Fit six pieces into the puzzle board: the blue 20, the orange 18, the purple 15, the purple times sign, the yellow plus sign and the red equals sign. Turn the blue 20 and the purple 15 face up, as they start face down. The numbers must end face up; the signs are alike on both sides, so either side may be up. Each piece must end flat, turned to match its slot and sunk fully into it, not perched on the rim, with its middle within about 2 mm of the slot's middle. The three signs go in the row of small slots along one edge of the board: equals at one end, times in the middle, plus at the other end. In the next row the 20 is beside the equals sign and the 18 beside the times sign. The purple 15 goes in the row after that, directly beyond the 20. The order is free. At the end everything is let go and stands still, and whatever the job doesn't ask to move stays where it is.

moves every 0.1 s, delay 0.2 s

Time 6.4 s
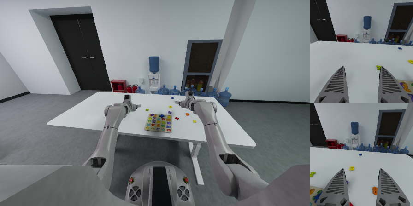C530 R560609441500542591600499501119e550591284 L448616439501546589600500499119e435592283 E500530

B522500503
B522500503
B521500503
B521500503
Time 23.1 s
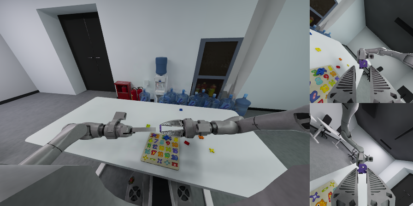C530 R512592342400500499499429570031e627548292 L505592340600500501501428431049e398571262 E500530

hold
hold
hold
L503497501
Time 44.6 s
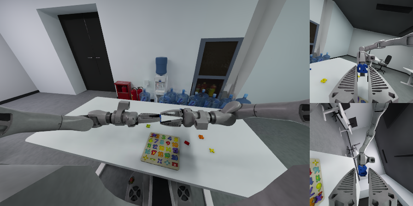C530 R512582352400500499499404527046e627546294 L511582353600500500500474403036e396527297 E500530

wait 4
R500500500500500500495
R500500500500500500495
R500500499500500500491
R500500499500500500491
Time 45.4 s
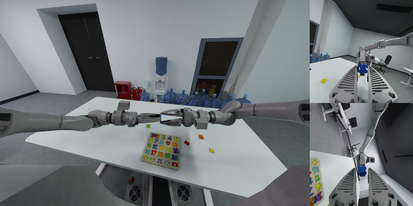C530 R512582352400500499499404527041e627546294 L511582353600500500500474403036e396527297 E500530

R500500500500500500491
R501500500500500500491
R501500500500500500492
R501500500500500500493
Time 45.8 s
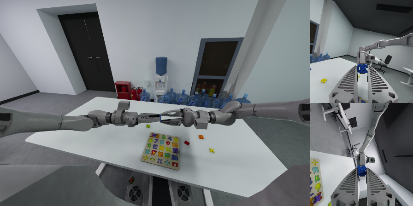C530 R512582352400500499499404527029e627546294 L511582353600500500500474403036e396527297 E500530

R501500500500500500495
R501500500500500500495
R501500500500500500506 L500500499500500500514
L499500499500500500510
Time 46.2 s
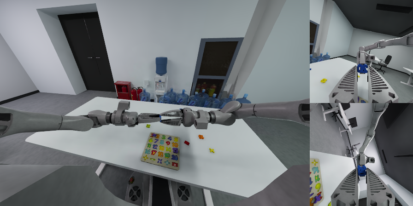C530 R512582352400500499499404527029e627546294 L511582353600500500500474403036e396527297 E500530

L499500500500500500505
hold
L498500500
L496500500
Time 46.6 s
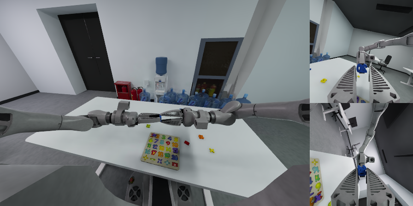C530 R512582353400500499499404527029e627546294 L511581352600500500500474403045e395527297 E500530

R504501498499500499500 L492501501501499501500
R509502498498500498500 L489503502501499502500
R508509497493500494500 L490512502501500508500
R505516496489501490500 L491521503502501513500
R501522495486502485500e509474496 L491528506503500517500
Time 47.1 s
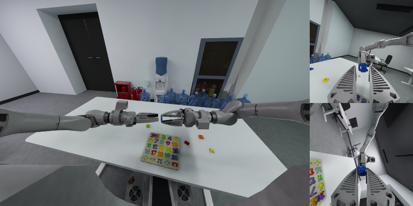C530 R514585351400505499495405532029e628543293 L507584353600504501502475403045e394525295 E500530

R498525494484503482500e509469496 L491534507503500520500
R497523499484505480500 L488536508503501523500
R497526498483506479500 L485537508504502524500
R499526497483508478500 L481536509504502525500
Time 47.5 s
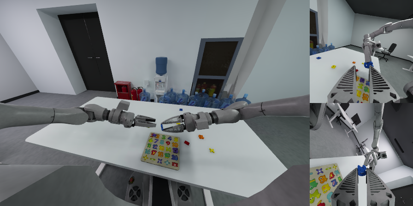C530 R514597347404529499475420555029e631535291 L503597356595531501507480402045e393519294 E500530

R501526497483510478500 L479536509504502525500
R504525497483512479500 L476532509504502525500
R506526496484512478500 L473530508503502525500
R509526494485514478500 L470527509503503525500
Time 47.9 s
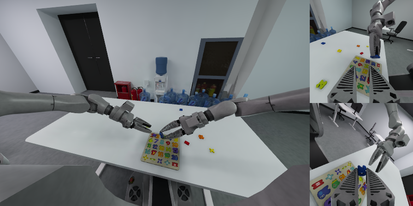C530 R514610345418557499464448578029e633524290 L495612359579562501510488401045e394512295 E500530

R511525492485515478500e494481512 L467525509503504525500
R514524491486516478500 L465520509503504525500
R515523491487516477500 L463517509503504526500
R517521491489517477500 L464512509503503524500
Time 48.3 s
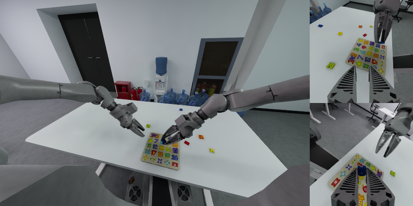C530 R518621342439579500472478593028e630516294 L482623362553585500508495401045e399505300 E500530

R519520490491517477500 L465508509502503522500
R520518489492517478500 L468505508502503520500
R520518488493517478500 L470502508501503518500
R520517488495516480500 L474500506501503515500
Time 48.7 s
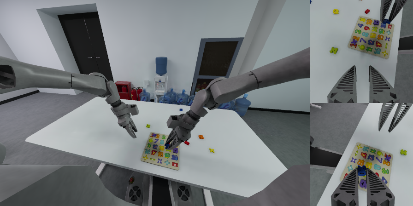C530 R525628340465594501495497600028e620509307 L468627364524597500505499400045e406498306 E500530

R518515489496514482500e466508527 L477498507501503514500
R515513491497512485500e470510522 L481497506501502511500
R513514489497511487500 L485497506501501509500e509498506
R507514492499508490500 L489498505501500506500e505501504
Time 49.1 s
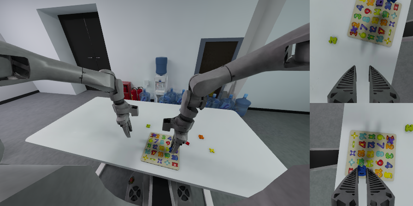C530 R531633337489599501518501598028e606508318 L459627366506600500501500400045e412495310 E500530

R503516495500505493500 L493500502500500504500
R501514494499502496500 L494499502
R501512494 L495499502
R500507496 L496499502
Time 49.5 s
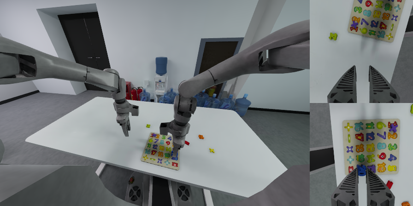C530 R533638336499600501526499596028e598511323 L457627367501600500501500400045e415494312 E500530

R500503497 L496500502
R500501498 L496500502
R500501498 L498500502
R500501498
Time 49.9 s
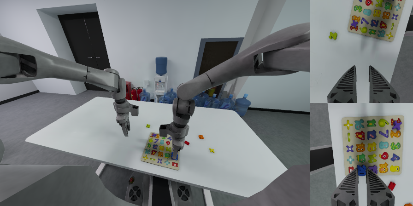C530 R533640335500600500526500596028e597512324 L457627367500600500501500400045e415494312 E500530

R500501497
R500501498
R500501498
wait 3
R501502499500499500500
R501503498500498500500
R501503498500497500500
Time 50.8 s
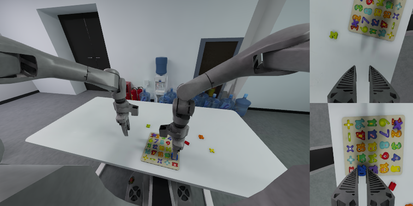C530 R533640335500600500526500597028e597512324 L456626367500600500501500400045e415494312 E500530

R501503499
R501503499
R501502499
R500501500
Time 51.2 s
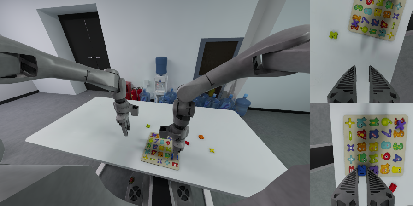C530 R534641334500600500523500597028e597513324 L456627367500600500501500400045e415494312 E500530

R500501501
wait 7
R500501500
hold
R500501500
R500501500
R500502500
hold
hold
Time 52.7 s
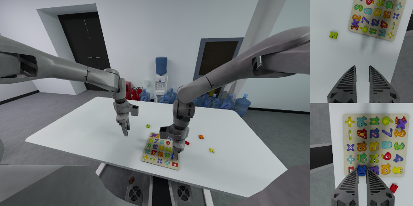C530 R534642334500600500523500597028e597514324 L456627367500600500501500400045e415494312 E500530

R500501500
hold
R500501499
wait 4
R500500500500499500514
R500500500500499500507
hold
hold
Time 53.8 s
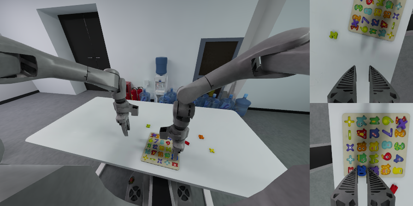C530 R534643334500600500523500597037e597514324 L456627367500600500501500400045e415494312 E500530

R500498499
R500496499
R502491501
R503487503
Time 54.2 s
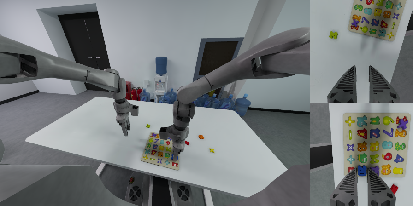C530 R534643334500600500522500597036e598513324 L456627367500600500501500400045e415494312 E500530

R511482511500505500500
R519479517501509500500
R531481527501514500500
R540485532501518500500
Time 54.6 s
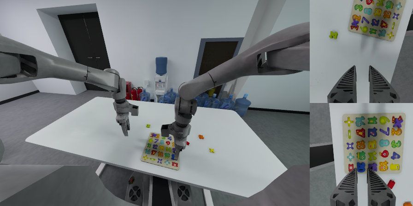C530 R537637337500600500528500596036e601511321 L456627367500600500501500400045e415494312 E500530

R541490533501518500500
R538494529500517501500
R534498526500515500500
R530500523501513500500e509498493
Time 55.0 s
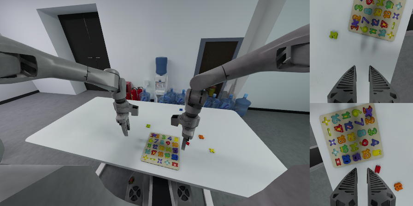C530 R552634348500600500549500587036e609509317 L456627367500600500501500400045e415494312 E500530

R522502517500510500500
R515501516501508501500
R509504510500504500500
R505506505
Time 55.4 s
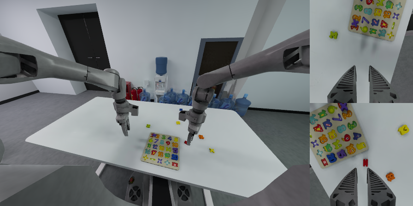C530 R562635356500600500561500579036e612509314 L456627367500600500501500400045e415494312 E500530

R502503502
hold
hold
hold
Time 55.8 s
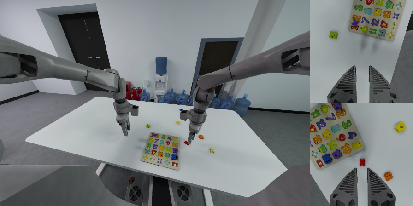C530 R563636357500600500562500578036e612511315 L456627367500600500501500400045e415494312 E500530

R497504504
R493508507501501501500
R491511507
R490512507
R491511506
R493510504
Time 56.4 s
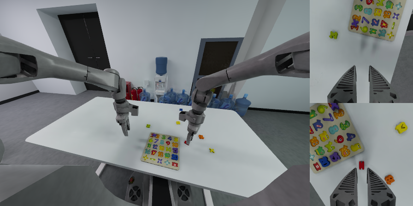C530 R561640359500600500563500578036e611513316 L456627367500600500501500400045e415494312 E500530

R496506503
R497503503
R497501503
R497501503
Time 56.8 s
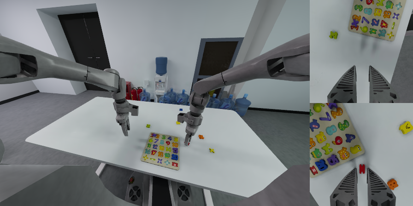C530 R560643359500600500563500578036e609515317 L456627367500600500501500400045e415494312 E500530

R498500503
R498499503
R498498503
R498498503
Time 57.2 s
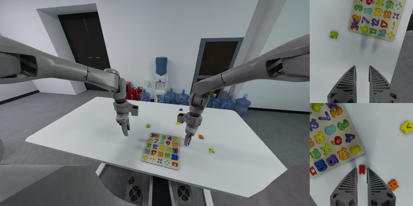C530 R560644359500600500563500578036e609515318 L456627367500600500501500400045e415494312 E500530

R497498502
R498499501
hold
hold
hold
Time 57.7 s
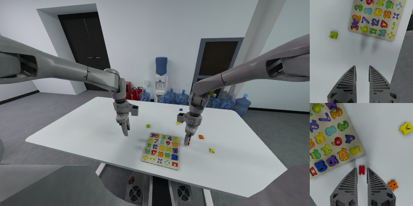C530 R560644360499600500563500578036e609515318 L456627367500600500501500400045e415494312 E500530

R500500500500500500495
R500500500500500500495
R500500500500500500491
R500500500500500500491
R500500500500500500491
R500500500500500500491
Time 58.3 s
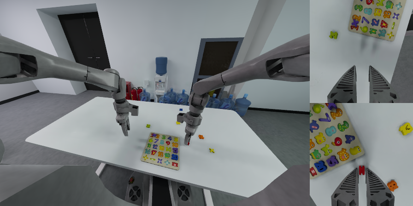C530 R560644360499600500563500578022e609515318 L456627367500600500501500400045e415494312 E500530

R500500500500500500491
R500500500500500500492
R500500500500500500495
R500500500500500500495
